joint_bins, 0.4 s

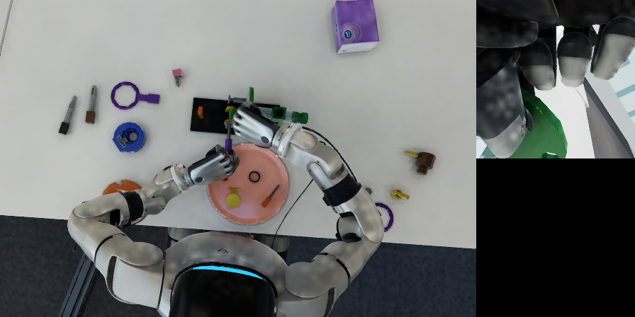R joints -37 -43 40 -8 -96 -30 -12, 327 -9 130, 74 8 -67, 5 -100 -7, 9, tips -9 -87 121, -11 -108 121, -1 -82 78, 13 -84 73, 29 -88 66. L joints -19 50 -80 -1 90 36 30, 250 32 29, 58 -35 -74, 6 -89 46, 15, tips 22 77 131, 19 104 130, 20 80 83, 32 82 74, 44 86 63. Camera 132 -11 899, 12 2 -99, 13 -99 0

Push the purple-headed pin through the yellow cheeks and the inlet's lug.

128 128 128 128 127 129 129 0 128 128 128 128 128 128 128 128 128 128 128 128 128 128 128 126 133 126 126 129 125 134 0 128 128 128 128 128 128 128 128 128 128 128 128 128 128 128
